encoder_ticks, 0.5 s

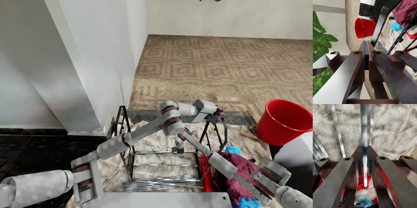R joints 135 -90 -144 -52 16 79 -47, 580 -162 119, 27 -19 -94, 96 1 27, 8. L joints -119 -110 158 -92 -10 61 78, 532 -279 560, 35 -79 -51, -19 47 -86, 0. Torso joints 101. Base. Camera 113 1 1045, 71 0 -71, 0 -100 0
3582,1027,412,1461,2232,2942,1513,8,699,795,3841,1007,1939,2737,2937,0,101,0,0,2048

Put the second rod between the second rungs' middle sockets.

3562,1036,411,1384,2216,2985,1539,0,691,791,3843,1014,1930,2754,2937,0,101,0,0,2048
